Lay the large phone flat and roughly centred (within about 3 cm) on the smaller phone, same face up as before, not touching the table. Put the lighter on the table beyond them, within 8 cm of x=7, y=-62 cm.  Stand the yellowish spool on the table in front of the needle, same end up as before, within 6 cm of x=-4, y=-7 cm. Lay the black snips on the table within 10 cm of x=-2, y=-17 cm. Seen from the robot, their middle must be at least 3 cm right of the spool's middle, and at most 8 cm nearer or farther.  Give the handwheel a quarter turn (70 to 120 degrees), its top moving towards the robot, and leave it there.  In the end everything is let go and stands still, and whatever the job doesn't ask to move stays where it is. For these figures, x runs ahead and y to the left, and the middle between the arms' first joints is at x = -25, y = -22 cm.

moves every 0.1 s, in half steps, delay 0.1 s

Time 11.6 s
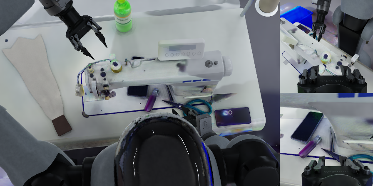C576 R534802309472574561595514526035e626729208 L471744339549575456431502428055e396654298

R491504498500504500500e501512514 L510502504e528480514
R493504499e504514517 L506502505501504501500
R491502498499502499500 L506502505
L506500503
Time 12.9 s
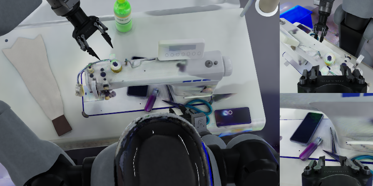C576 R532804311475574562596513523035e624736211 L476746339548576456431502428055e400651300

R500516524e494528527 L511514485503494503500
R497518524500502497500e499528534 L511516485502494504500e507480493
R497518527 L512516484502494504500e513476495
R497516524501502499500 L511516485502496504500
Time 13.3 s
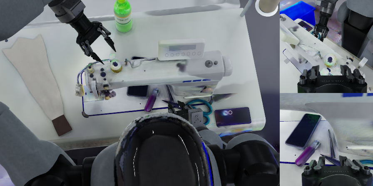C576 R532807316477574563597512521035e622740215 L478749337549578460434503425055e401649299

R498518517 L509520484
R499520510e504512525 L512522484
R499520510e510510531 L512524484
R500520508 L509522484
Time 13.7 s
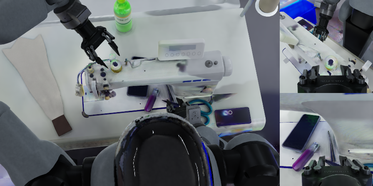C576 R531810319478574564597512520035e621744218 L481753335548578461435503424055e402647299

R500518508 L509520487
R500518506 L508518488
R500510503499502499464e504504517 L504512490499500501460
R501506501499500499464e505502515 L500506494499500501460
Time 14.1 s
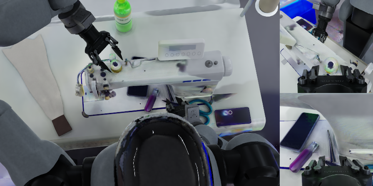C576 R531813321478574564597511520029e621745220 L483756333548578461435502424050e402648300

R500502503500498500476 L499502499500500500460
R503502500500500500491 L499502499500500500464
R504502501501502499491 L499502499500500500464
R504502501501500499491 L499502499500500500464
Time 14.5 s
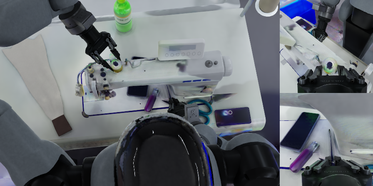C576 R531813321479574564597511520009e622745222 L483756332548578461435502424038e402648300

R501496496 L499490499
R503488494 L499478499
R503486494 L499476501
R503486494 L500474503
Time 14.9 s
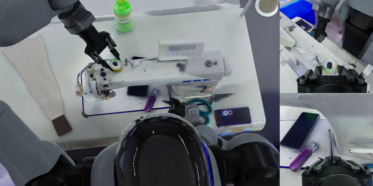C576 R531812320478574564597511521009e622744222 L483754332548578460435502424038e402647299

R503484494e516492515 L500470500e505478488
R503482494e518490519 L501464501e506476487
R500480494 L499468501
R500484494 L500474500
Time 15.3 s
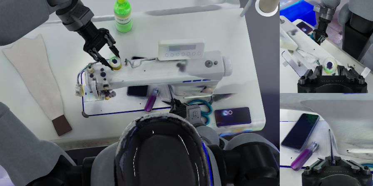C576 R532809319479574564597511520009e625742223 L483748332548578460435502424038e403644297

R498492496 L501484501
L501492501
L501496501
L501496501
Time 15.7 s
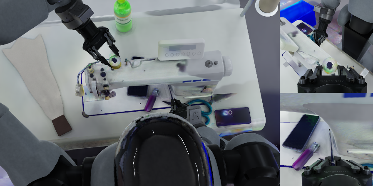C576 R532808318478574564597511521009e626742223 L483746332548578461435502424038e402643296

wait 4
R499496499500498500491 L497502489500496500490
R496496496500496500491 L493504478501494501490
R494496495500492500491 L491508468503494500490
R494496495500492500491e519486520 L494508468501494499490
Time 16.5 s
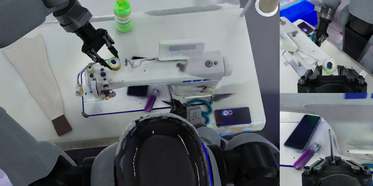C576 R531807317476574563597511523009e627741224 L482747329549579464438503422038e400642293

R496496496501492501491e521486522 L494508468500494500490
R494496495501492501491 L494508468501494501490
R495496493501492499491 L494506468503494500490
R493496493500492500491 L493506466501494499490
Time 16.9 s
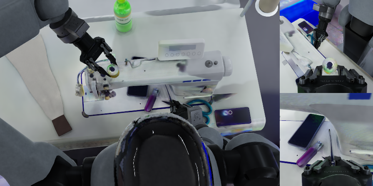C576 R530806317473573562595511528009e630738227 L481748324551579467441504419038e396641287

R493498493500492500491 L493508466500494500490
R494498495500492500491e517488520 L494508468501494501490
R494496495501492501491e517486523 L494508468501494501490
R493496496501492501491 L496508466501494499490
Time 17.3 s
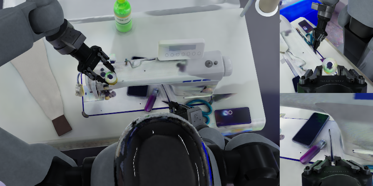C576 R528806315470573561594512533009e632736229 L480749319552580471445505417038e391641281

R496498496500494500491 L496506472
R496496496501494499491 L494506473501496501490
R493498493500492500491 L494508473501494501490
R491498492500490500491 L494508468501494499490
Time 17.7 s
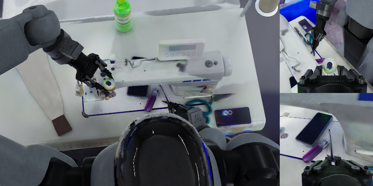C576 R527805314467573560592512537009e634735231 L479750314553581474449506414038e387642275

R494498495500492500491 L491508468503494500490e470520462
R493498493500492500491 L494508468501494501490
R493498493500492500491e512490522 L497506468501494499490
R493498493501492499491e511490524 L494508468503494500490
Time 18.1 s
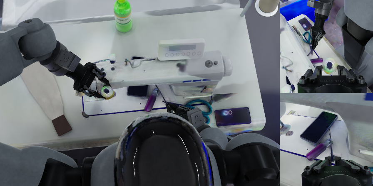C576 R525805312463573558590512542009e635733233 L477751308554581478453508412038e382645268

R494498495500492500491 L494506473500494500490
R494498495500492500491 L495510476500494500490
R494498495500492500491 L490514478500494500490
R493498493499492499491 L489516474500494500490
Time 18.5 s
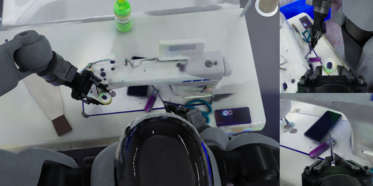C576 R524805311459573555587513548009e637731236 L475753303555581482458508410038e377649260

R493500493500492497491 L489516476501494499490e474534460
R490498493500492500491 L490516475501492499490
R491500492500492500491 L490516475500492500490
R493500493500492500491 L492516474500494500490
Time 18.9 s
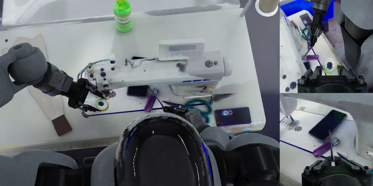C576 R522804309457573553585512552009e638731238 L472756299556582485462509408038e373655253

R494500495499494499491e508494521 L493512480
R494500495500494497491e507494522 L494516483499496499490
R491498492500490500491 L491524489499494499490
R491500492500490500491 L494526486497494500490
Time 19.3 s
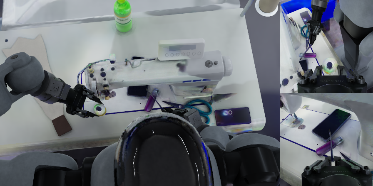C576 R521804308455574550582512556009e639730241 L470760296556582487466509407038e371660247

R494500495500492497491 L492526488497494500490
R491500492499492499491 L492526488499494499490e490534478
R490498493500492500491 L492526488499494499490e490532478
R493500493500492500491 L494524486499494499490
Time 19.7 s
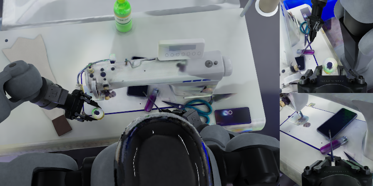C576 R519804306452574547579512560009e639729243 L468765294557581489470508405038e369665243

R495500493500494500491e505494521 L495520490
R495502493500494497491e504496522 L500522494499498499490
R491502492500492497491 L501526499497498500490
R490500493500492500491 L501530499497496500490
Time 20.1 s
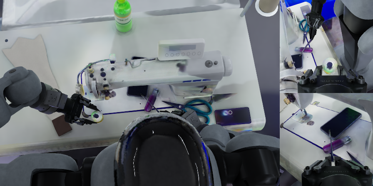C576 R518804304451575545576511564009e640728245 L467770293557581489472507404038e368668242

R490500493500492500491 L501530499499496499490
R493504493500492500491 L500530497497496497490
R493504493500492500491 L500530497496494499490
R495504493500492497491e504496522 L501530499497494500490
